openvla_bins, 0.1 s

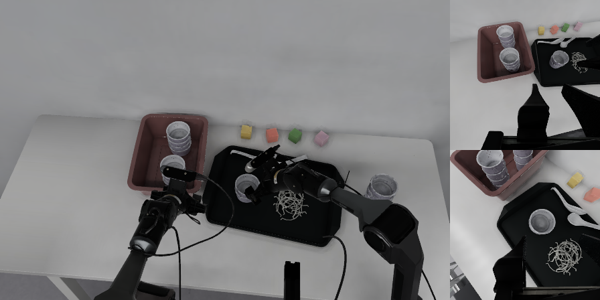R 106 100 1291, -35 16 92, 76 -52 38, 99. L -101 124 1180, 21 -7 98, 95 25 -18, 50. Camera 1237, 0 -58 -81

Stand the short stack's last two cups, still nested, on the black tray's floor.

132 125 117 128 127 128 255 128 128 128 128 128 128 129
